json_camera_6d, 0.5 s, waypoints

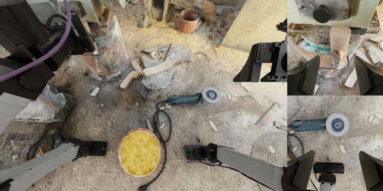R 365 -60 327, 2 -13 99, 100 1 -2, 87. L -229 -214 362, 0 -82 58, 100 -4 -6, 67. Camera 612, -2 -35 -94
{"right": {"position": [0.365, -0.060, 0.327], "rotation": [0.006, -0.991, -0.132, 1.000, 0.010, -0.024], "gripper": 0.087}, "left": {"position": [-0.229, -0.214, 0.362], "rotation": [-0.070, -0.576, -0.814, 0.998, -0.040, -0.057], "gripper": 0.067}}

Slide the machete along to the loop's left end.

{"right": {"position": [0.365, -0.060, 0.327], "rotation": [0.006, -0.991, -0.132, 1.000, 0.010, -0.024], "gripper": 0.087}, "left": {"position": [-0.223, -0.240, 0.370], "rotation": [-0.076, -0.578, -0.812, 0.996, -0.009, -0.087], "gripper": 0.067}}
